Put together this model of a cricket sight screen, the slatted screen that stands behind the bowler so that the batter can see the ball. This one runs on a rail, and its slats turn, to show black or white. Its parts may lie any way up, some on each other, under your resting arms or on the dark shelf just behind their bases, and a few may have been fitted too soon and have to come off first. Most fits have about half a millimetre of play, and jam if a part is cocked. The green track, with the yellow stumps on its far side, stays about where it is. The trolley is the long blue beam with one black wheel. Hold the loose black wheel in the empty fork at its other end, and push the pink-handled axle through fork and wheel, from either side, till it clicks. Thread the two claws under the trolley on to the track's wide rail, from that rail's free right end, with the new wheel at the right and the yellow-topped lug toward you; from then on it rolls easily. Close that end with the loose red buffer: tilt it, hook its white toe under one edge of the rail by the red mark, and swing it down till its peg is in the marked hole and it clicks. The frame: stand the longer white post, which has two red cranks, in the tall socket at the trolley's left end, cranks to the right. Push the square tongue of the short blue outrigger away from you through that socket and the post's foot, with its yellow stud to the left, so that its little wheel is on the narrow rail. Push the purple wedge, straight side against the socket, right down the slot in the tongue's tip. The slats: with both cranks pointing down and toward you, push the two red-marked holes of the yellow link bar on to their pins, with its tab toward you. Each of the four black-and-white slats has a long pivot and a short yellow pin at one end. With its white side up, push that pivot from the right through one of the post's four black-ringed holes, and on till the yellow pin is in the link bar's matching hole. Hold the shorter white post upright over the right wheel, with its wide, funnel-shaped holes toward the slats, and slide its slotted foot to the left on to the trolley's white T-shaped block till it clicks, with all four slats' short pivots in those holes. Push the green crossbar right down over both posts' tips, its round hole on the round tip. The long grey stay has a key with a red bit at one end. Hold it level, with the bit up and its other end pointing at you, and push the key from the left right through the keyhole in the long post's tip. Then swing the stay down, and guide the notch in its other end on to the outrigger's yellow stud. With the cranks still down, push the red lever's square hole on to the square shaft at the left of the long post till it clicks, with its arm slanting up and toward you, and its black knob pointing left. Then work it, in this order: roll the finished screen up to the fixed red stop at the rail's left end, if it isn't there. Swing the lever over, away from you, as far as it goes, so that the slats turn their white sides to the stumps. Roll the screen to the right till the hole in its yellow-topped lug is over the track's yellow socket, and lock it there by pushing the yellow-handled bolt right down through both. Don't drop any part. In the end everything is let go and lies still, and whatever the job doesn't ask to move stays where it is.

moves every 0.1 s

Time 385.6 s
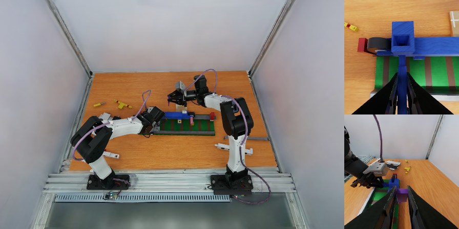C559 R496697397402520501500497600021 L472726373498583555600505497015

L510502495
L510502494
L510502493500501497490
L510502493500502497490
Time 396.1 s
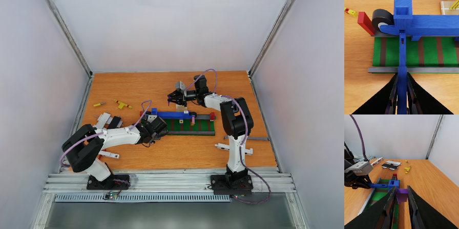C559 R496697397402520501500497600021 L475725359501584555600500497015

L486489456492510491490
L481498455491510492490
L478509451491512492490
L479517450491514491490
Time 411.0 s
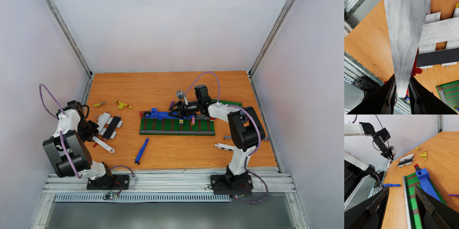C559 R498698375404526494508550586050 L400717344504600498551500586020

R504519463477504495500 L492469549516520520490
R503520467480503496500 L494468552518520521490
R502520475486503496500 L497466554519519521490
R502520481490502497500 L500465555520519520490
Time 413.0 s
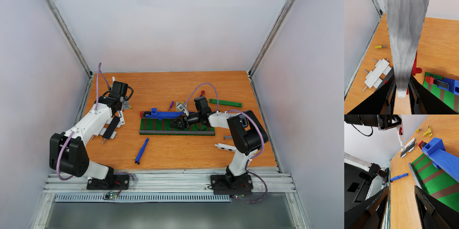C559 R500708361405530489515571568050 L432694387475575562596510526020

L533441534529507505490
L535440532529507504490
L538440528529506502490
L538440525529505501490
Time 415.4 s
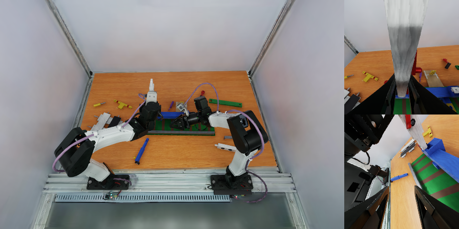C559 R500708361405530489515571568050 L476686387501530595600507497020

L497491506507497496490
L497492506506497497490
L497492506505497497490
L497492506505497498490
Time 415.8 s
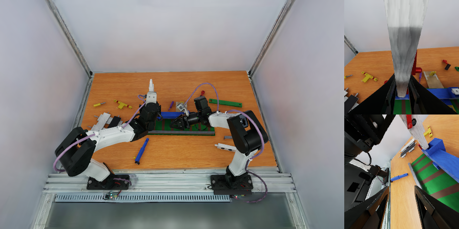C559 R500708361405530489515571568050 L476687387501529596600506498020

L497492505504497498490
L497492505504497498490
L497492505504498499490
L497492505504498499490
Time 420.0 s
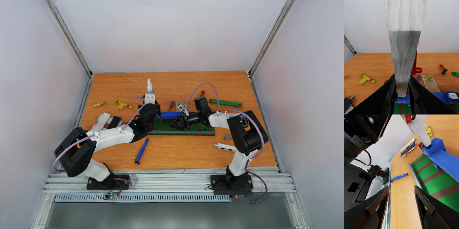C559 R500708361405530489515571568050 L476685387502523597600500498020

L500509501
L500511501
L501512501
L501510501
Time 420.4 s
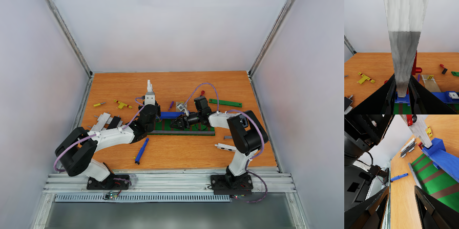C559 R500708361405530489515571568050 L476686387502523597600500498020

L501508501
L501506501
L500506501
L500506501
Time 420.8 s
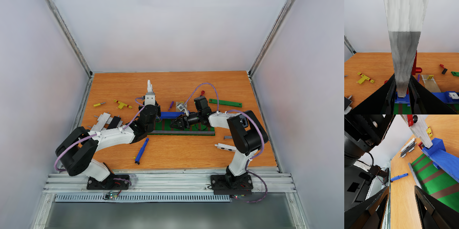C559 R500708361405530489515571568050 L476686387502523597600499498020

L500507500
L500506500
L500504500
L500502500
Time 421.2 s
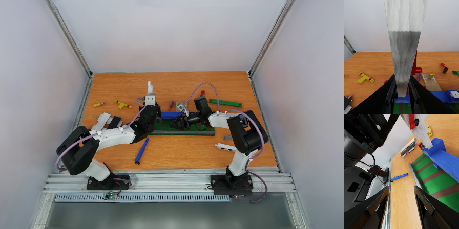C559 R500708361405530489515571568050 L476688387502524597600500498020

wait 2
L500503501
L501506501501500500490
L500510501
L500512500
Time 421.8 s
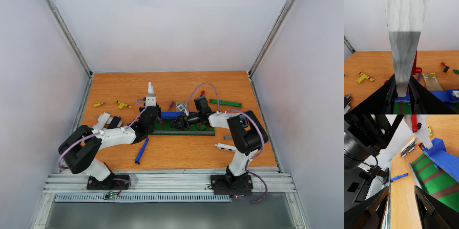C559 R500708361405530489515571568050 L476690387502524597600500498020

L500510500
L500509501
L499510501
L499510500
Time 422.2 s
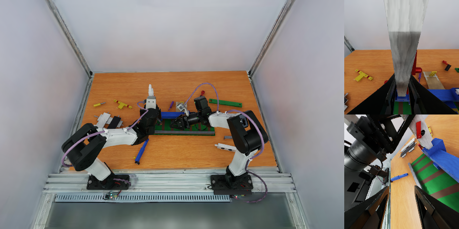C559 R500708361405530489515571568050 L476694387502524597600500498020

L499507500
L499506500
L499506501
L499508501
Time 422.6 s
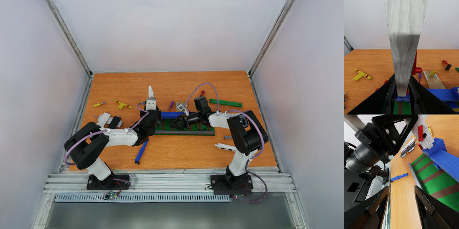C559 R500708361405530489515571568050 L476696387502523597600499498020

L498510500499499501490
L499511500
L499511500
L498511500
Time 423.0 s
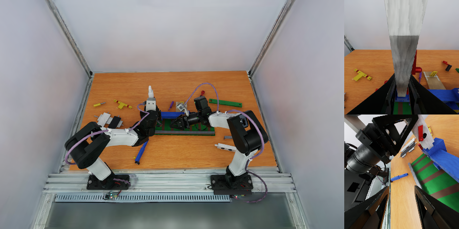C559 R500708361405530489515571568050 L476696387502521598600499498020

L499511500
L499511500498500502490
L499511500498500502490
L499511500497500502490
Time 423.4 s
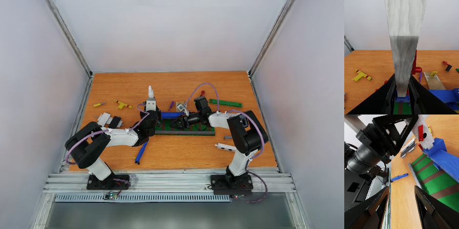C559 R500708361405530489515571568050 L476696387502521598600499498020

L499511500497500502490
L499511500497500502490
L499511500497500502490
L499511500497500502490
L499511500497500502490
L499511500497500502490
L499511500497500502490
L499510500497500502490
L500509501496501503490
L501508502496501503490
L501506503497501502490
L500507502498500502490
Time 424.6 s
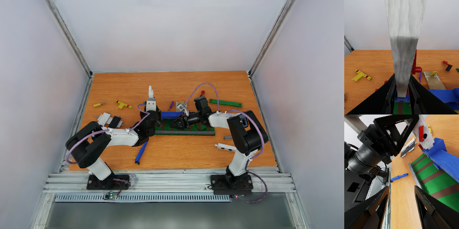C559 R500708361405530489515571568050 L476697387502522598600500498020

L500507502
L500504500
L501504499
L500504499
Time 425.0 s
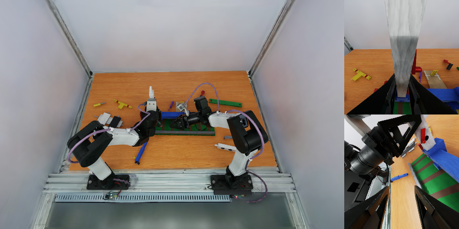C559 R500708361405530489515571568050 L476698388502522598600500498020

L500504499
L500504499
L500504499
L500504499
L499504499
L499504499
L499504499
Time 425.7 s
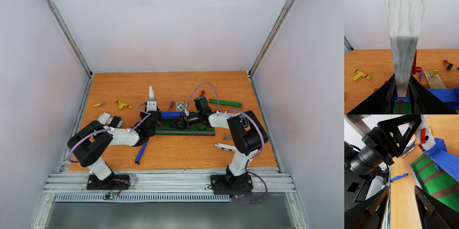C559 R500708361405530489515571568050 L476698388502522598600500498020

L499504499
L499503499
L499504499
L499503499
L499503499
L500501500499500501516
L500500500500500500516
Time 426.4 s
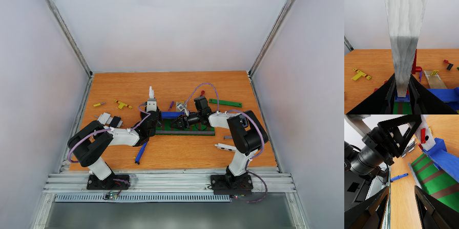C559 R500708361405530489515571568051 L476699388501523597600501498027

L500499500500500500514
L500493500
L499488492502499498500
L497487483502498498500
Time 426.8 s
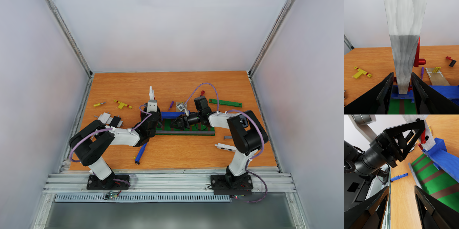C559 R500708361405530489515571568051 L476701387501525597600503499034

L498487475501499499500
L501486469500501499500
L501489470497504498500
L500493473494506498500
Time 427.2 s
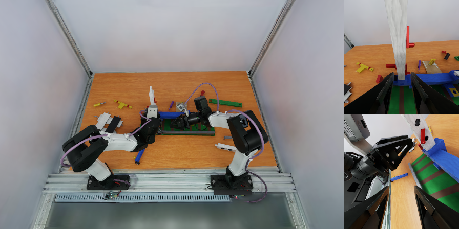C559 R500708361405530489515571568051 L477702379503528596600505495034

L497501470489508499500
L498508465485511499500
L497514459482513499500
L494517455480514499500
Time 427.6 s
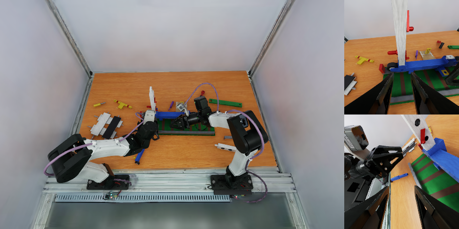C559 R500708361405530489515571568051 L474705368512541590599504486034

L495515463483511499500
L494516463483510500500
L493518462482510500500
L492518463483509500500
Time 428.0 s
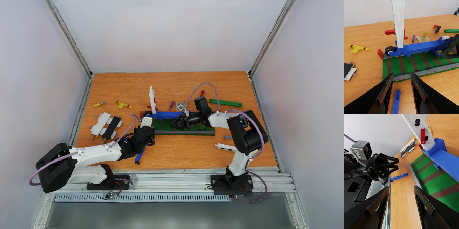C559 R500708361405530489515571568051 L472711357519556580597502476034

L488516461483508499500
L488516459482507499500
L487516460483507499500
L486516460483506499500
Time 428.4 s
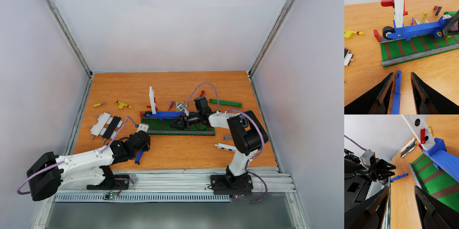C559 R500708361405530489515571568051 L467716347523569569596497471034

L485516462484505500500
L487514465486505500500
L491509474489504499500
L492506479491503499500
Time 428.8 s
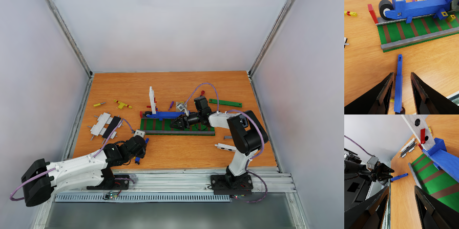C559 R500708361405530489515571568051 L463720337525577558594494468034

L494504482493502499500
L495503484494502499500
L496502486495502498500
L497501488496502498500
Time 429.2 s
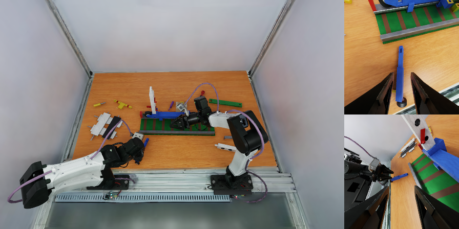C559 R500708361405530489515571568051 L461723333525581553594493467034

L499499492497502498500
L499498492498502498500
L500498492498502497500
L499498492498501497500
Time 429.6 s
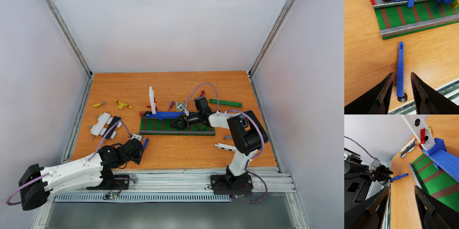C559 R500708361405530489515571568051 L460723331526582551594491467034

L500498493498501497500
L501497495499502497500
L503496497500502497500
L503495498501502497500
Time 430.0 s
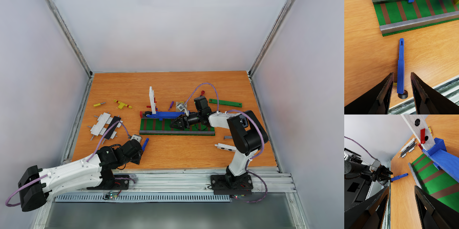C559 R500708361405530489515571568051 L459724330526583549594490467034

L504494499
L504494500
L504495500
L503497500
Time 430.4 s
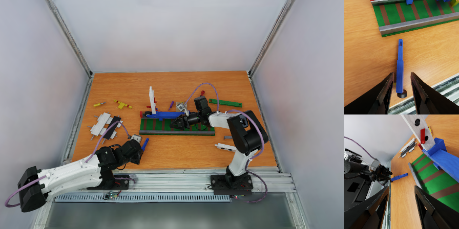C559 R500708361405530489515571568051 L459723329528583549593488466034

L502497500
L502498501
L501498501
hold
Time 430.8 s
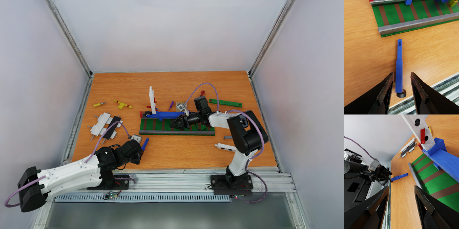C559 R500708361405530489515571568051 L460723329529582549593488466034

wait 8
L501504501501500499500
L502508502502500497500
L501514502502500497500
L499519500501500497500
L499515500
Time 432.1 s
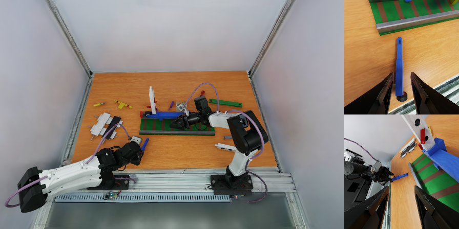C559 R500708361405530489515571568051 L460726329530582550593487465034

L500512501
L501510503
L500511502
L498512501
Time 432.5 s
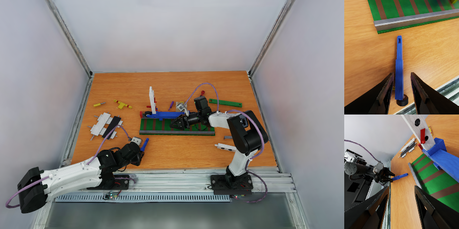C559 R500708361405530489515571568051 L460728329532581550592485465034

L497513500
L496514499500499501500
L496513499
L496510500
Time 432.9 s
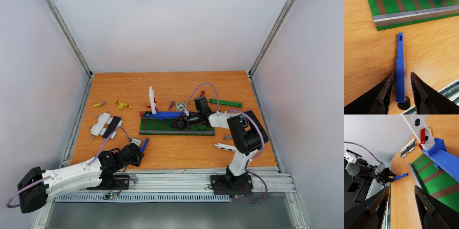C559 R500708361405530489515571568051 L459731329532581550592486465034

L497507501
L497505501
L497505500
L497506500
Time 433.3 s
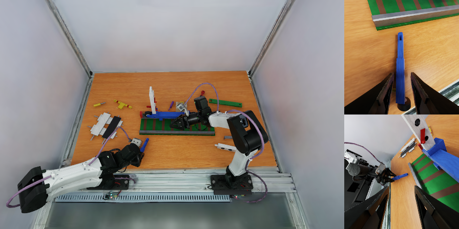C559 R500708361405530489515571568051 L459731329532581550592485465034

L497505500
L498503501
hold
hold
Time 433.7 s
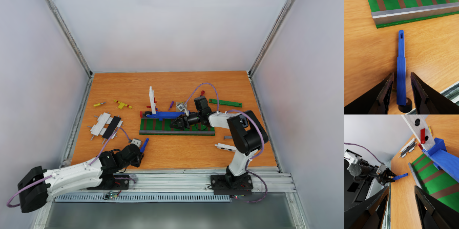C559 R500708361405530489515571568051 L459732329532581550592486465034

hold
hold
hold
L498500500500500501473
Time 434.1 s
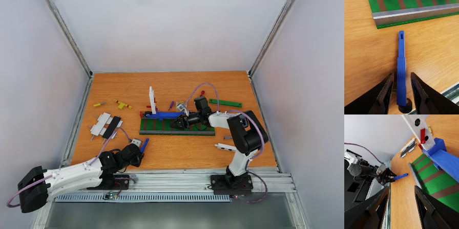C559 R500708361405530489515571568051 L459732329531581550593486465030

L499501500499500501473
L499501500499500501482
L499500499499500501492
L500500499499501501492
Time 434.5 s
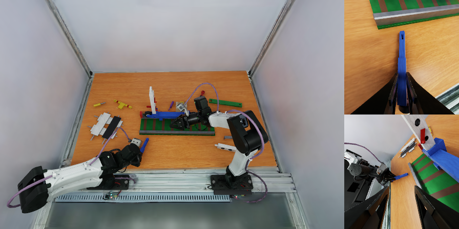C559 R500708361405530489515571568051 L459732329531581550593486466016

L499501498499501501492
L500500498
L500500498
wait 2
L498494498499501502490
L496487498498500503490
L497476504500497502490
L501467511502493499490
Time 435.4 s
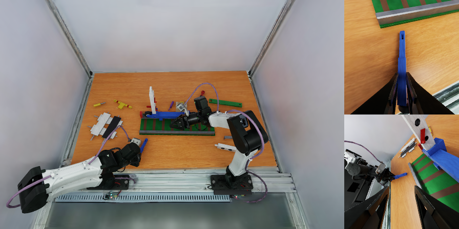C559 R500708361405530489515571568051 L457730329527583548593489466016

L510462522505488499490
L516463529506483500490
L523470534507481503490
L529475537508480503490
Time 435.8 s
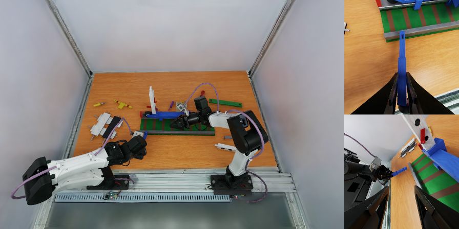C559 R500708361405530489515571568051 L461722335516584551597496477016

L530476534510483501490
L534480536512485498490
L535483535513487496490
L536486534512489496490
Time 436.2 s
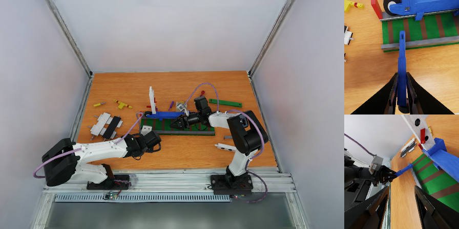C559 R500708361405530489515571568051 L468722342503584555599505486016

L530487527511491495490
L523489525510493494490
L517491523509494493490
L514493522508495494490
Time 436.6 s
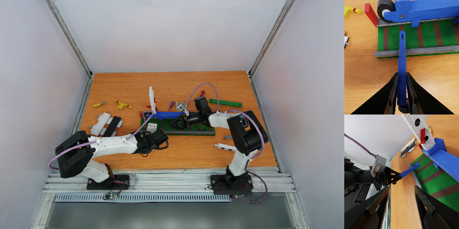C559 R500708361405530489515571568051 L474724348499582557599508491016

L514493521508496494490
L512490520508496494490
L509489519508496494490
L507490518507496495490
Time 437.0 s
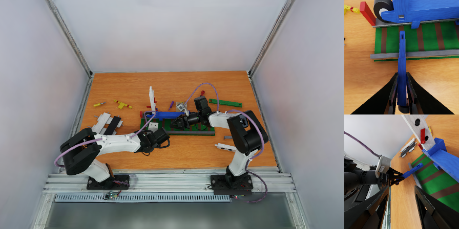C559 R500708361405530489515571568051 L475726350498582558600507493016

L506491518507497496490
L505492518506497496490
L505492517506497496490
L506490515506497496490
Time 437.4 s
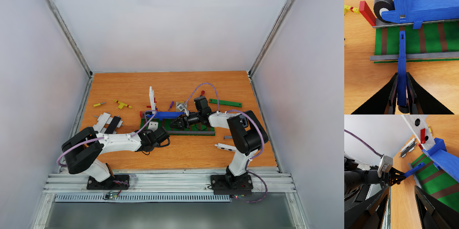C559 R500708361405530489515571568051 L474727352497582558599508494015

L506490515506497496490
L506490515507497495490
L506490515507497495490
L506490515507497495490
L506490515507497495490
L506490515507497495490
L506490515507497495490
L506490515507497495490
L506490515507497495490
L506490515507497495490
L506490515507496495490
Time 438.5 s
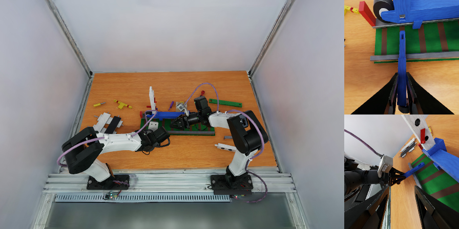C559 R500708361405530489515571568051 L474727352497582558599509493015

L506490515507496495490
L504491510505497496490
L502492505503499498490
L502491503502499499490
L501490501
L502488501503498500490
L504487503505497499490
L509486505507497498490
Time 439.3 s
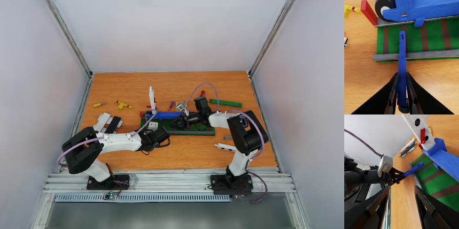C559 R500708361405530489515571568051 L473726351494582557599511494015

L511487507508497497490
L511489506508497497490
L508489509507497497490
L506489512507496497490
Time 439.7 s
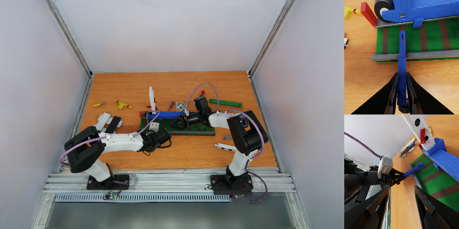C559 R500708361405530489515571568051 L474727351493581558599513494015

L505490515507496496490
L505490515506496496490
L506489513506497496490
L506489513506497496490
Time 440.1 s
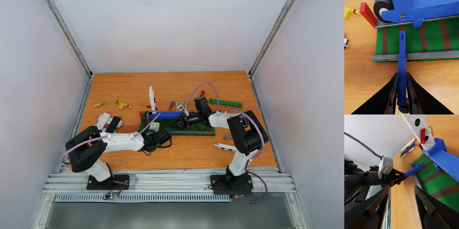C559 R500708361405530489515571568051 L474727351492581558599514494015

L506489513506497495490
L506489513507497495490
L506489513507497495490
L506489512506497495490
L506489512506497495490
L506489512506497495490
L506489512506497495490
L506489512506497495490
L506489512506497495490
L506489512506497495490
L505489512506497496490
L505490507506496495490
L505491502506496495490
L505492498506496495490
L504492495505497496490
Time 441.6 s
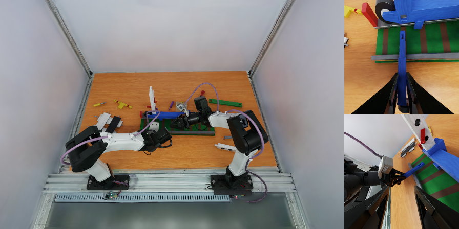C559 R500708361405530489515571568051 L474727352492580559599512497015

L503493491504498497490
L501495487502500499490
L500497485
L498494489
